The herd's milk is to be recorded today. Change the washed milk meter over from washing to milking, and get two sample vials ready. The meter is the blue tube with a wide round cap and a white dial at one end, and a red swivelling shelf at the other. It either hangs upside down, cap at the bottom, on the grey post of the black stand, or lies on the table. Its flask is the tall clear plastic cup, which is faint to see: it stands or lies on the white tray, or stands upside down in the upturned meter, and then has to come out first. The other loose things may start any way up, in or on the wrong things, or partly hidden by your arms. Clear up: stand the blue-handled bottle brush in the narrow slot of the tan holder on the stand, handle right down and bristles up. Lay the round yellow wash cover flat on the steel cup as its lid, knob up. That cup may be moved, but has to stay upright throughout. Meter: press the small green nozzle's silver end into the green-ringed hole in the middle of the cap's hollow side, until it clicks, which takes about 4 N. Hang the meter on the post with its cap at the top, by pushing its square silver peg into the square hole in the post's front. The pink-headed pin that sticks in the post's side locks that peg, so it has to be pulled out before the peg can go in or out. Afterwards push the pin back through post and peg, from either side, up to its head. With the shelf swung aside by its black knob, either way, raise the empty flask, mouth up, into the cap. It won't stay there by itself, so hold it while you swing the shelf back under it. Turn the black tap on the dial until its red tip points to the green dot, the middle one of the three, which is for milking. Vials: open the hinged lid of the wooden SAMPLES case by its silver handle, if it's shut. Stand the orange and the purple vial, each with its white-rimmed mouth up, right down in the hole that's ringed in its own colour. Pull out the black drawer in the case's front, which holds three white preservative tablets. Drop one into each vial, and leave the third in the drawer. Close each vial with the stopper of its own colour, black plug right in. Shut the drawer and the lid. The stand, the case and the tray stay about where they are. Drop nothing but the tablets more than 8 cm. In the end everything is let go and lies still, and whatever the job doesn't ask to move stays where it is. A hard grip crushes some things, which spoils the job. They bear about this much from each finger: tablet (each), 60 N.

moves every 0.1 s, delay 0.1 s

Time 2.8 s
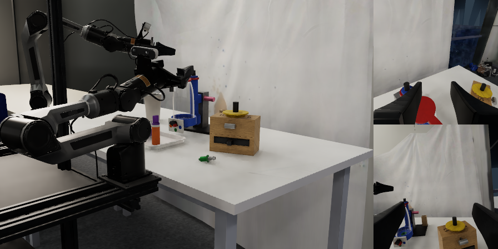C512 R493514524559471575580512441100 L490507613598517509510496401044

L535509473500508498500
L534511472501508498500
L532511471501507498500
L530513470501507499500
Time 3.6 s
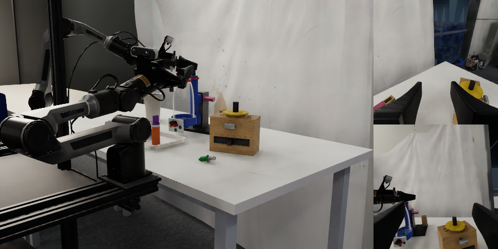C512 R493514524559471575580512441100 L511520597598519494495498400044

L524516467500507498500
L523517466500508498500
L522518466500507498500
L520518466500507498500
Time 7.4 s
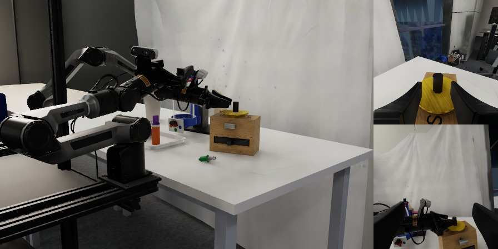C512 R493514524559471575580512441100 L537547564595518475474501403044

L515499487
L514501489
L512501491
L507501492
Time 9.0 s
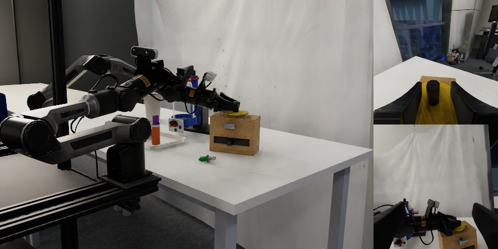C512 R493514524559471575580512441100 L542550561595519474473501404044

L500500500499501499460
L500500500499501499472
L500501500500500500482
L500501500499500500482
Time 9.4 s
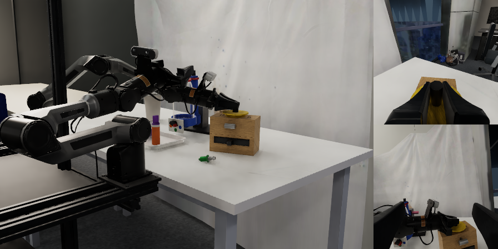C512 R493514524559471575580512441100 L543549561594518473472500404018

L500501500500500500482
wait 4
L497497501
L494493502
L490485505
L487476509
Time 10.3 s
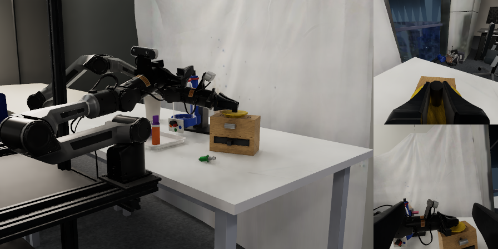C512 R493514524559471575580512441100 L541549561594519472472501404018

L489465520499497498490
L491455530499494496490
L494450541499492494490
L495450549499491494490
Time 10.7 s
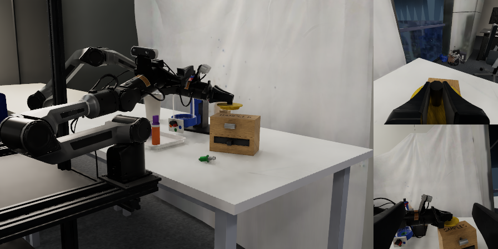C512 R493514524559471575580512441100 L538540569596518477476501403018

L494453555499490494490
L493456557499489495490
L491462551499490496490
L490466545499491496490
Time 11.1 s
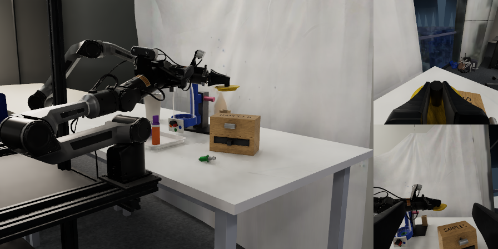C512 R493514524559471575580512441100 L537529585598513486486501401018

L490471539499493497490
L489474538499493498490
L488475539499492498490
L487476538499492498490
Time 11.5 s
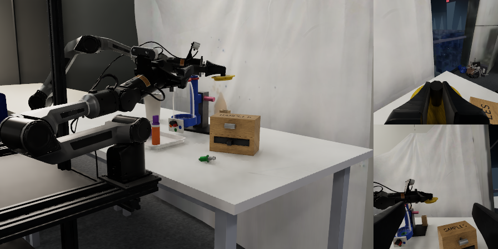C512 R493514524559471575580512441100 L534521601599510496496500400018

L485477539500492497490
L484479540500492498490
L484479539500492497490
L483479539499492497490
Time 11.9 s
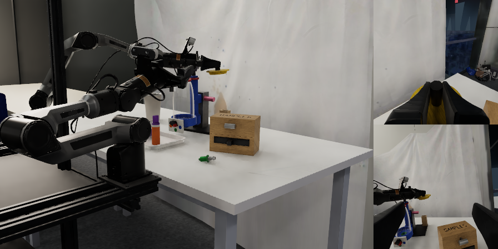C512 R493514524559471575580512441100 L530517614599509505505500400018

L481479539500492497490
L481479538500492497490
L480480538500492496490
L479482538500492496490
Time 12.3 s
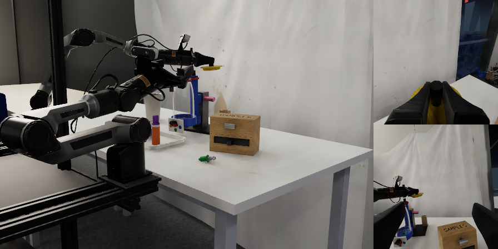C512 R493514524559471575580512441100 L525515626599509513513500401018

L479483537500492496490
L477485537500492497490
L476486537500492497490
L476487535500492497490
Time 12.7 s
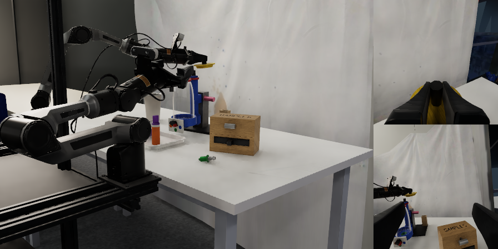C512 R493514524559471575580512441100 L519513639597508522522500403018

L475489535500492497490
L474490535500491497490
L474491534500491497490
L473493534500491497490
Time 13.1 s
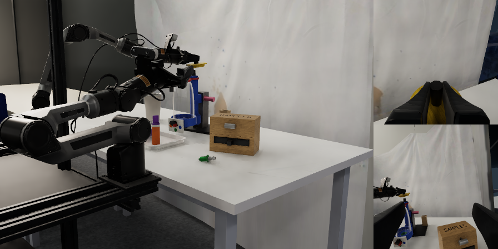C512 R493514524559471575580512441100 L511514651595508532532500405018

L472495533500491498490
L472496532500492498490
L472499531500491498490
L471500531500491498490
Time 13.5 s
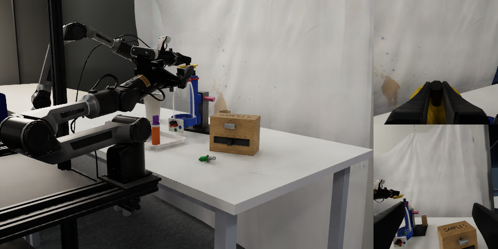C512 R493514524559471575580512441100 L502516663591509541541499409018

L472501529500491498490
L471503529500491499490
L470504528500491499490
L470505526500492499490
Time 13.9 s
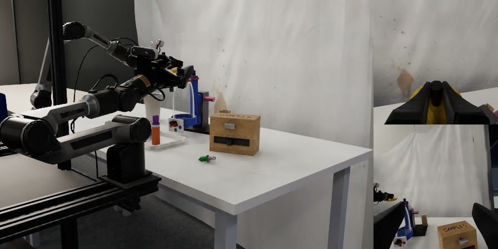C512 R493514524559471575580512441100 L493521673586511550550499413018

L469507525500492499490
L469508524500491500490
L470508523500491500490
L470510522500491500490
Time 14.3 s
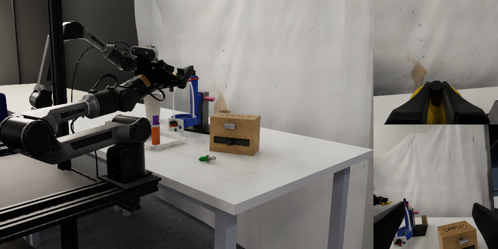C512 R493514524559471575580512441100 L483527681581515557558499419018

L469511521500492500490
L470512520500492500490
L472513518500493500490
L477512514500494500490
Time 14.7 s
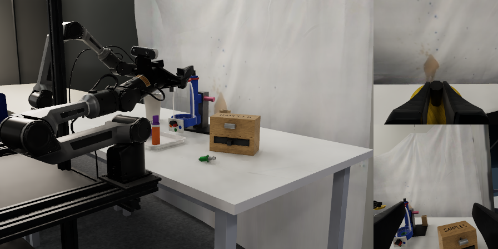C512 R493514524559471575580512441100 L473534688575518564565499424018

L481512511500495500490
L485511509500496500490
L490507507500497500490
L493506506
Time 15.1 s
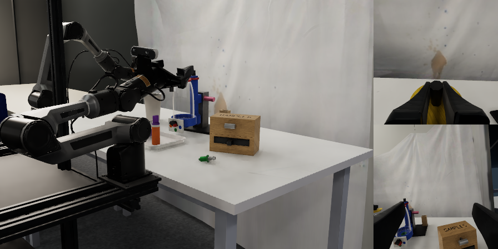C512 R493514524559471575580512441100 L467538692571519568569499428018

L495506505
L495507504
L496507503
L497506502
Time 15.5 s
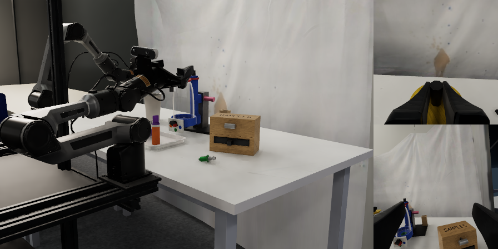C512 R493514524559471575580512441100 L465541693570519569570500429018

L498505502501499499490
L498505502
L498503501
hold
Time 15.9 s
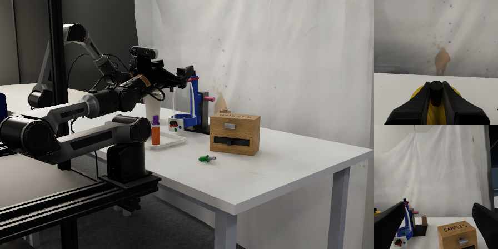C512 R493514524559471575580512441100 L464544694570519569571500429018

L499499501
L499498501
L499498501
L499498501
L499498501
L499498501
L500498501
L500498501
L500498501
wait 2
L499500502
L499501502
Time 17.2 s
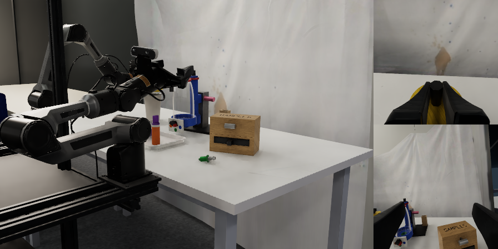C512 R493514524559471575580512441100 L464544694569518570571500429018

L499503503500500501490
L499505503
L500506503
L501507503501500502490
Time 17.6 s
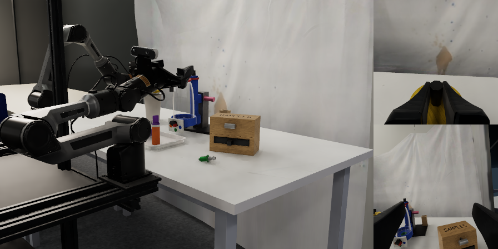C512 R493514524559471575580512441100 L463545695569519570571500430018

L501507502
L502506501
L502503500
L502503500
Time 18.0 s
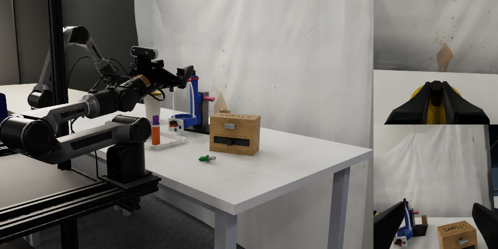C512 R493514524559471575580512441100 L463549695568520570571501430018

L501505500
L501506500
L501504499
L501504499
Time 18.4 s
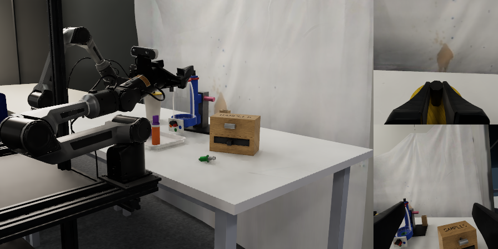C512 R493514524559471575580512441100 L463550696569519570571501430018

L500503499
L500503499
L500503499
L500503499
L500503499
L500503499
L500503499
L500503499
L500502499
L500502499
L500502499
R503500502497501501500 L500501500
R505500504494502502500 L500500500
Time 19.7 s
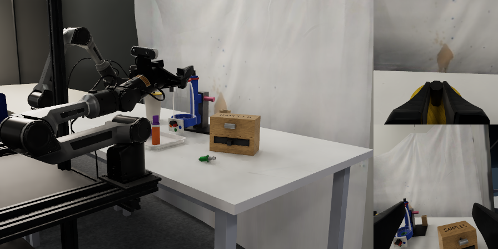C512 R493514524559471575580512441100 L463550696569518570571501430018

R510501508488503504488 L500500500500500500514
R515500511483505505488 L500500500500500500513
R518502513479505506485 L496500497500500500510
R519504513478505506490 L493498493
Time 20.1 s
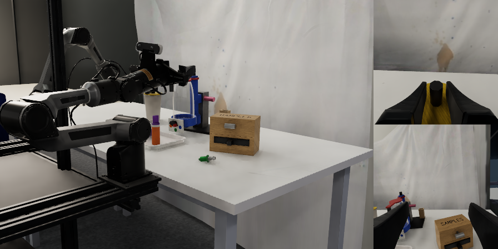C512 R496515526563484576577510437086 L463550696569519570571501430030

R519506513477504506486 L487494486
R520507513477503506490 L483488482
R521508513477502506487 L484482482499500502500
R521509513477501506491 L488479484497500504500
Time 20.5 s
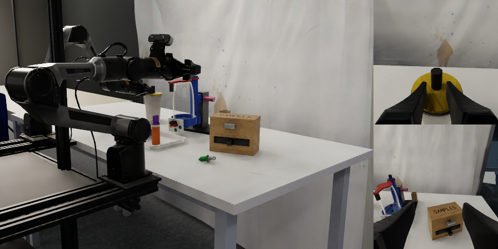C512 R502517531567508574574501433068 L459551691568521570571501430030

R522511512477500507491 L492483485493501509500
R522512511477500508494 L493490485489501513500
R521514511479499509500 L492502482486501517500
R521514511480498510500 L493506480485502517500
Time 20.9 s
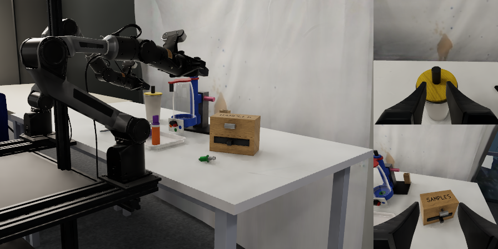C512 R510521535566533568574490433057 L454548687565534568571504430030

R521516511480497511500 L493510476485504516500
R520517511480497511500 L492513474484504516500
R520519510480496512500 L491516472484505516500
R520520508481496512500 L491517470485505516500
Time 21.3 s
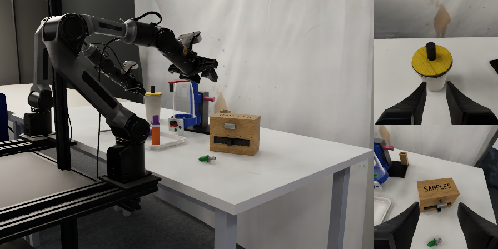C512 R516527539557556560577486438057 L450554679558558557568505427030

R521522506481495512500 L489517468485506515506
R520524505481494513500 L488517467484507514506
R520526504482493514500 L488515464484508513500
R519525503483493514500 L487514463483507513500
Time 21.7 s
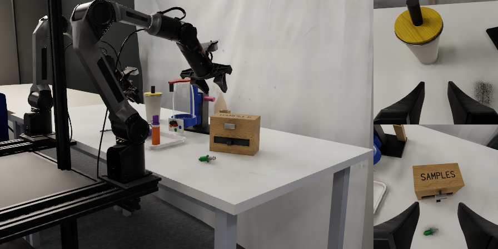C512 R523536541543576548583487445057 L445562670547577542563504422035

R518527502485492515500 L485511462484507513500
R517527501486492516500 L485510460484507513500
R510518500491494511500 L491503472489506508500
R508518501493495510500 L490501471489506508500
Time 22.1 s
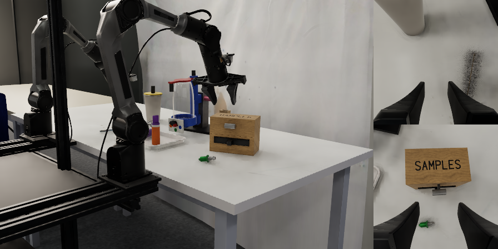C512 R529545542526589536589493454057 L439569658536590524557499418035

R509521502493495510500 L487500467487507510500
R507516501495496508500 L491498473490505507500
R505518503497497505500 L489496470489506508500
R504518505498498503500 L488495469488507507500
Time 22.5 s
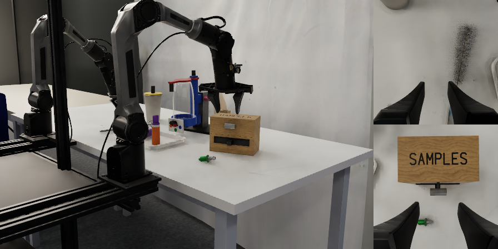C512 R532551543515594531591499458057 L434571650527596511553495415035

R504516505 L489494471489507507500
R503509504 L491495473490506506500
R502503503 L493495476492505504500
R500501502 L495495479493505503500
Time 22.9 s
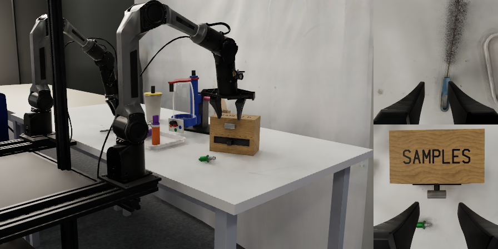C512 R533556543513595529591500459057 L429572642518598499549490413035

R499501502 L496495482494504503500
L498499484495503502500
L500502488496502501500
L501504490497502500500
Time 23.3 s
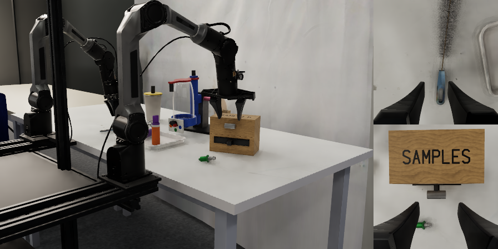C512 R533556543513595529591500459057 L428572639516599494547488412035

L501506490497502501500
L501508490497502501500
L502508491497501501500
L502506493
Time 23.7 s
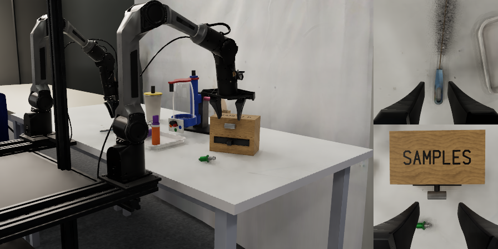C512 R533556544513595530591500459057 L427574637514599492546486412035

L502503494
L502501495
L502500495
L502500495
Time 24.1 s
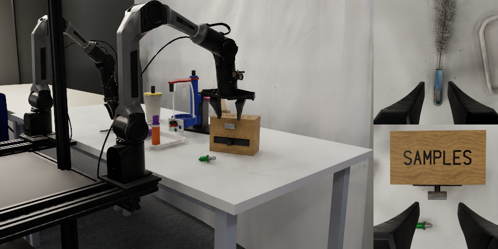C512 R533556544513595530591500459057 L427575636514599491546486412035

L501500496
L500500497
hold
hold
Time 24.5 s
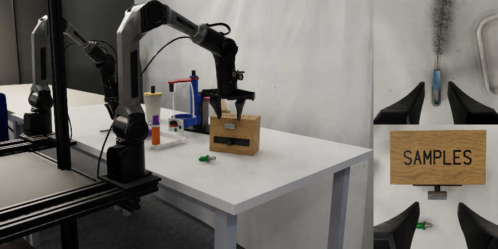C512 R533556544513595530591500459057 L428575636514599491545485412035

R501503502
R501505504501499500500
R502510506
R502514508
R502517509
R503517508
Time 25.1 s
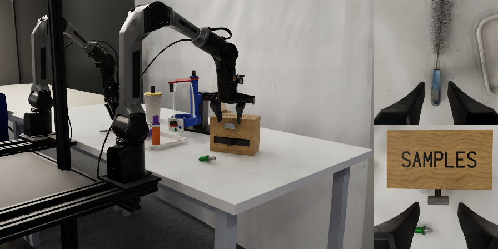C512 R534560546512594531592501460057 L428575636514599491545485412035

R503515506
R503512505
R502507503
R501503502
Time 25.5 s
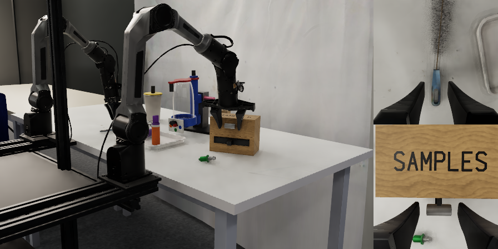C512 R534565548512594531592501460057 L428575636514599491545485412035

R500500501501500499460
R500500500501500499460
R500500500500500499460
R500499500500499500467
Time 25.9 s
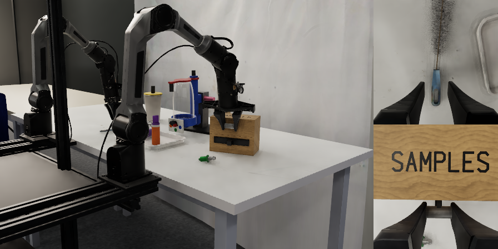C512 R534566548513594531592501460034 L428575636514599491545485412035

R500499500500500500467
R500499500500500499467
R501493502501500499490
R502487505502500499490
R505477511504499498490
R507466517505500498490
R510460525507500497490
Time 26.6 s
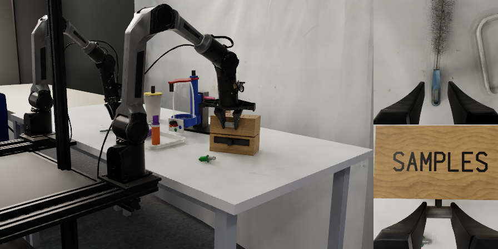C512 R535564549513594532592501461034 L428575636514599491545485412035

R511459530508500496490
R512463534508501496490
R514469537508501496490
R515476538507500497490
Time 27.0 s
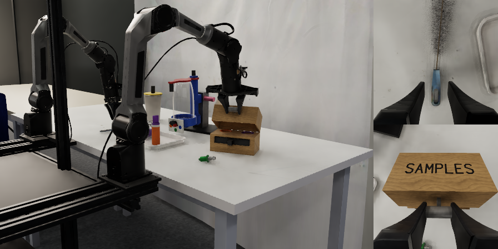C512 R539552558516591538592501461034 L428575636514599491545485412035

R516481539507500497490
R516488539506500497490
R516494539506500497490
R511497526504500498490
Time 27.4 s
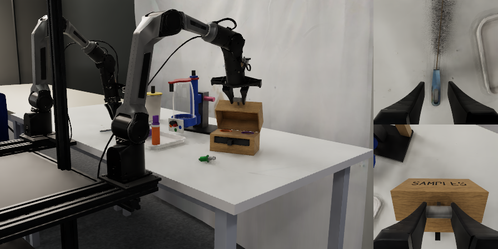C512 R544547571519587545592501461034 L428575636514599491545485412035

R510501524504500498490
R509503523503500498490
R510504523503500498490
R507503516
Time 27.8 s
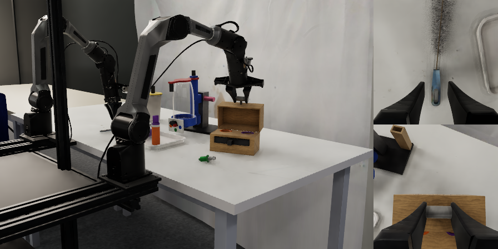C512 R548548579520585549592501461034 L428575636514599491545485412035

R505504513502500499490
R505504511
R505505511
R504504510501500499490
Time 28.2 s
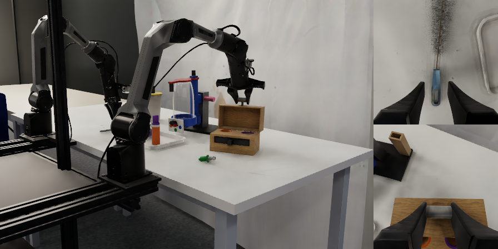C512 R550550584521583551592501460034 L428575636514599491545485412035

R504504508
R503504508501500499490
R503503508
R503503507501500499490
